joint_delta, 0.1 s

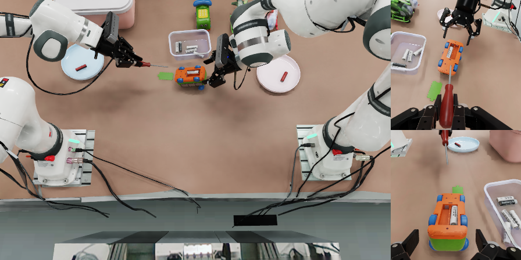R joints 49 13 7 -140 130 154 -153, 276 -50 89, 7 74 -67, 99 -12 -2, 88. L joints 75 66 -81 -161 60 158 18, 290 197 163, -10 -71 -70, -97 -8 23, 23. Camera -242 -14 1030, 28 0 -96, -2 -100 -1

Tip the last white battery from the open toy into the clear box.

R522563493548567519437501 L500500500500500500500478
